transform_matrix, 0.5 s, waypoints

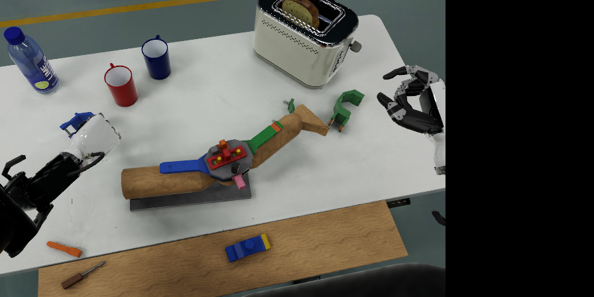R 417 -287 378, 37 82 44, 78 -53 33, 25, tips -58 126 175, -65 174 194, -64 126 142, -82 132 131, -102 138 120. L 570 245 67, 33 17 -93, 59 -80 7, 36, tips 19 120 183, 21 193 193, 28 136 142, 50 141 136, 71 145 129. Camera 98 30 867, 46 -8 -89, -17 -99 0
right matrix: -0.503 0.781 0.371 0.417 -0.224 -0.532 0.816 -0.287 0.835 0.328 0.443 0.378; gripper: 0.025; thumb: -0.058 0.126 0.175; index: -0.065 0.174 0.194; middle: -0.064 0.126 0.142; ring: -0.082 0.132 0.131; little: -0.102 0.138 0.120
left matrix: 0.734 0.591 0.334 0.570 0.570 -0.804 0.170 0.245 0.369 0.066 -0.927 0.067; gripper: 0.036; thumb: 0.019 0.120 0.183; index: 0.021 0.193 0.193; middle: 0.028 0.136 0.142; ring: 0.050 0.141 0.136; little: 0.071 0.145 0.129

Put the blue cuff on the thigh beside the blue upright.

right matrix: -0.503 0.781 0.371 0.417 -0.225 -0.533 0.816 -0.288 0.835 0.326 0.444 0.378; gripper: 0.029
left matrix: 0.617 0.781 0.098 0.563 0.779 -0.588 -0.218 0.202 -0.112 0.210 -0.971 0.112; gripper: 0.000; index: 0.021 0.192 0.193
